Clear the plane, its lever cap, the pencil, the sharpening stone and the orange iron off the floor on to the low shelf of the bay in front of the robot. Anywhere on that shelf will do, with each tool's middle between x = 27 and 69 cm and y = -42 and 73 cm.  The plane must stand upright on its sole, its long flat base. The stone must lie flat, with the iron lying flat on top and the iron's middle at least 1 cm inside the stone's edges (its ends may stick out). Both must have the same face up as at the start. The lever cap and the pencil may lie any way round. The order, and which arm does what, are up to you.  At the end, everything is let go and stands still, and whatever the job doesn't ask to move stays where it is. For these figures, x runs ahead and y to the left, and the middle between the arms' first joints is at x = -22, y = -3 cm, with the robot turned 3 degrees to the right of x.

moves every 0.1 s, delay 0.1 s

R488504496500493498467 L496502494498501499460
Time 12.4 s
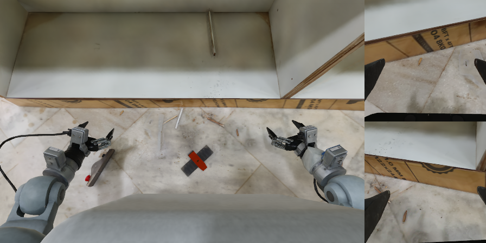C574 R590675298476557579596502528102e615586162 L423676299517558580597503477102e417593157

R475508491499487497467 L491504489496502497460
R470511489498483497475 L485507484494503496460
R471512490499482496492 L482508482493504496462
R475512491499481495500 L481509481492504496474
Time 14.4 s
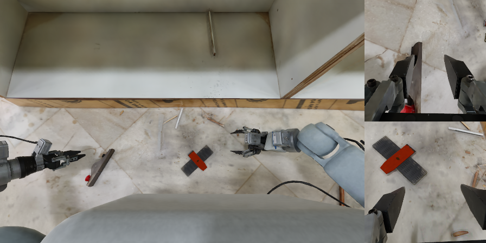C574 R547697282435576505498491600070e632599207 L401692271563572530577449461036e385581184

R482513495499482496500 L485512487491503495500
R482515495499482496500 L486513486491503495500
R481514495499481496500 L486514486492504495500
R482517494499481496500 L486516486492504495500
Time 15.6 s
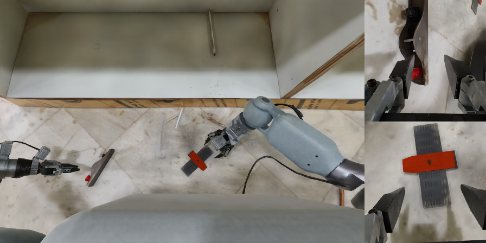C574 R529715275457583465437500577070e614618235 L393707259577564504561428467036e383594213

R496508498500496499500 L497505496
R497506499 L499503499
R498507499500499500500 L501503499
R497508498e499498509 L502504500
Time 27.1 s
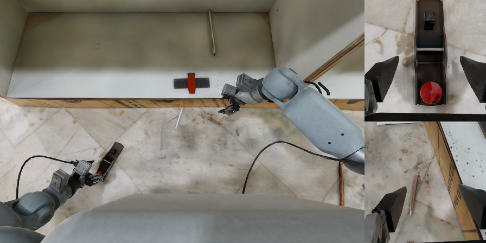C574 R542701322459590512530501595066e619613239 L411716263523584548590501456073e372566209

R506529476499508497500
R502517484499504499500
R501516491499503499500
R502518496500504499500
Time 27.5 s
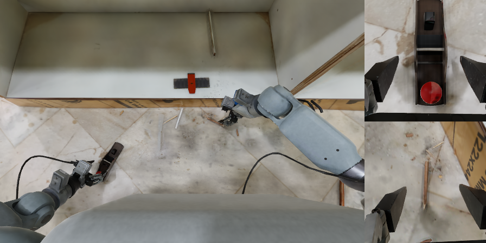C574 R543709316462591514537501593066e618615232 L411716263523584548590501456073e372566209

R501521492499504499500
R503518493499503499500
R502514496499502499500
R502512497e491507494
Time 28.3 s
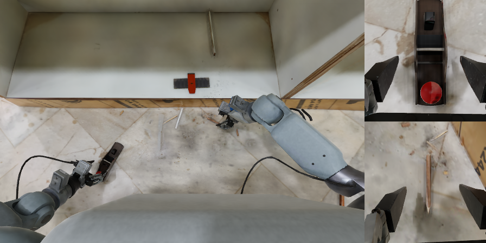C574 R543719314463592516541501591066e612620229 L411716263523584548590501456073e372566209

R501509499
R501506498
R502502499
R501501499
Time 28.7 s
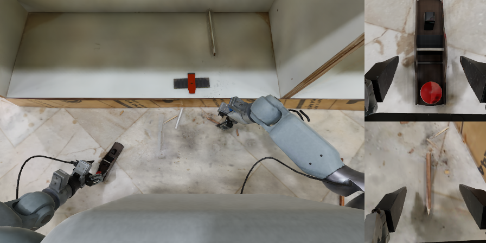C574 R543721314464592516542501591066e611621229 L411716263523584548590501456073e372566209

R501501499
R501502499
R501501499
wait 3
R499502500500501500460 L501503502
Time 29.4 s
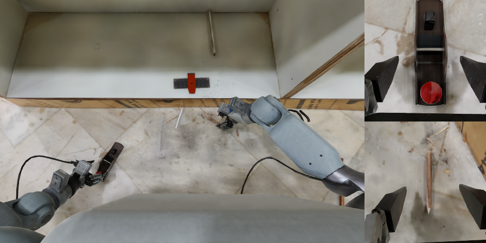C574 R543721314464592516541501591066e611621229 L411716263523584548590501456073e372566209

R498503500500502500460 L502505503
R498503499500502500470 L503505502
R498504499500501500489 L503505502
R498504500500501500500 L503506502
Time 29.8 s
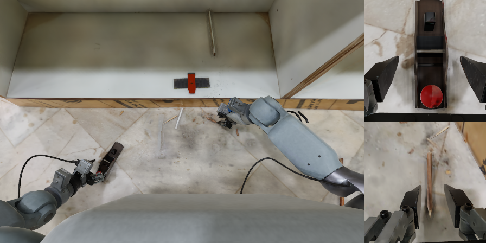C574 R542722314464592516543501590028e610621229 L412717264523584548590501456073e373568208

R498503500 L502505502
R498504500500502500500 L502506502
R498505500e491506495 L502507502500499500500
R498504499 L502505502
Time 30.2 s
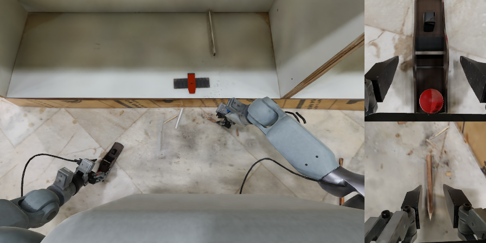C574 R541723314465592517544500590027e609622228 L412719265523584548590501456073e373570208

R498503499 L501505501
R499504500 L501507502
R499504500 L502506501
R499504501 L502506501
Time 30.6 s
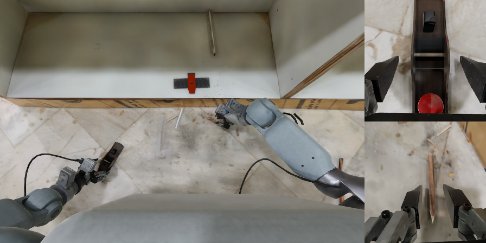C574 R541725314465592517545501589027e607624227 L413722266523584549590501456073e375573206

R498504501 L502507502
R498503501e492505497 L502506501
R499504500e492505496 L501506501
R498504500 L502507501
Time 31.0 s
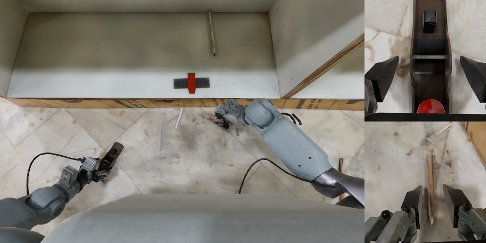C574 R540726314465592517545500590027e605625227 L413724267523584549590501456073e375576206

R500504499 L502506500
R499504500 L502506500
R499505501 L502507501
R499504501 L502506501
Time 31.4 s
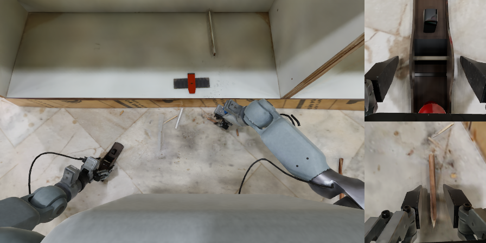C574 R540728314465592517545501589027e604625227 L414726268523584549590501456073e376578205

R500503501 L501503500
R499502501e493504497 L501502498
R499503500e492505496 L501501498
R499503499 L501501498
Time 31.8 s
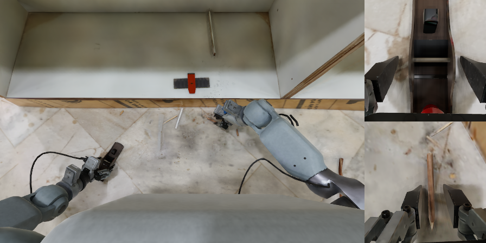C574 R540729315465592517544500590027e603626227 L414727268523584549590501456073e377579205

R501503499
R500503500
R499503500
R500504499
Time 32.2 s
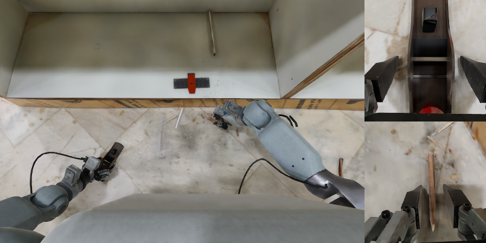C574 R540730315464592517545500589027e602627226 L414727268523584549590501456073e377579205

R500500500 L500500500
hold
hold
hold
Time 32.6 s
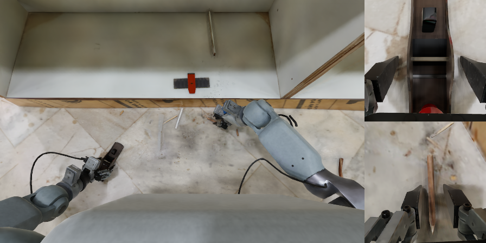C574 R540730315464592517545500589027e601627226 L414727268523584549590501456073e377579205

hold
R500501500500500500473 L500500500500500500460
R500502500499500500473 L500500499500500501460
R499502500499500500483 L500500499500500501460
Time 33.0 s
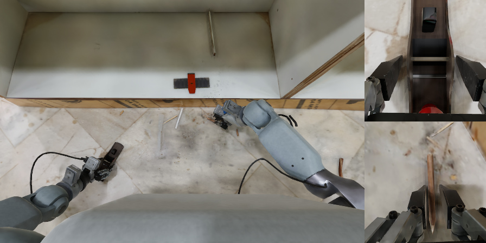C574 R540730315465592517545501589007e601627227 L414727268523584549590501456048e377579205

R499501500500500500494 L501500500500500500460
R500501499500500500494 L500500500500500500460
R500501499500500500494e496502496 L500500500500500500460
R500490500e500501494 L501491501
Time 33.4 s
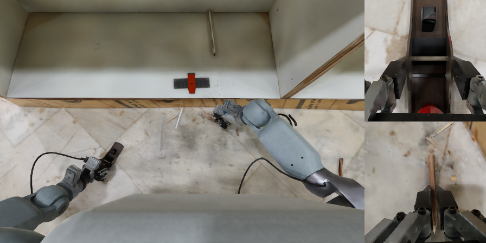C574 R540730315465592517545501589007e601627227 L414727268523584549590501456048e376578205

R500479500 L501482502
R501460506501498500494 L502469512
R502449510501496500494 L503461521
R503443520502493501494 L504459532502505499490
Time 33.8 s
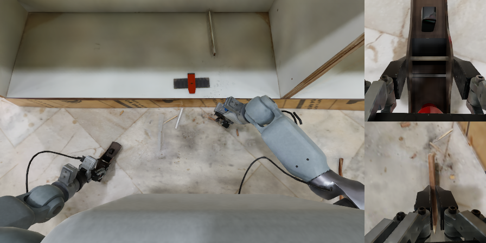C574 R540720314465592515544502590007e604625227 L413720269522585548590501457048e374572208

R503442525502490501494 L505461538501509499490
R503464518502494500494e507494515 L504475528502506499490
R500486509e498501503 L503488516503502499490
R497499499 L504498500
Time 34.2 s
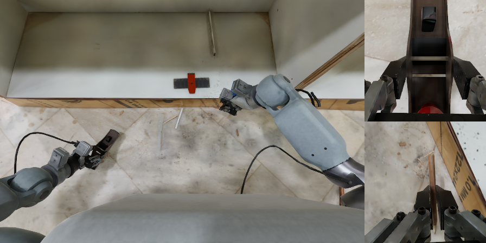C574 R541704321463592513535501594007e610621233 L413708279526584547587501450048e371562214

L503498501
R500498501 L502498503
R500498501 L502498503
L502498503
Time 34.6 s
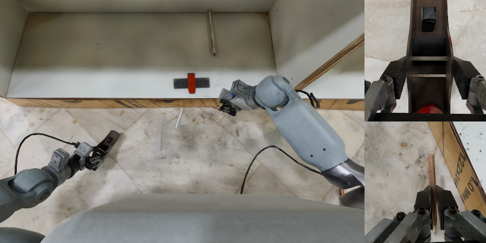C574 R541704321463592513535501594007e610621232 L414708279526584547587501450049e371562214

L501498503
L500499502
L500499502
hold
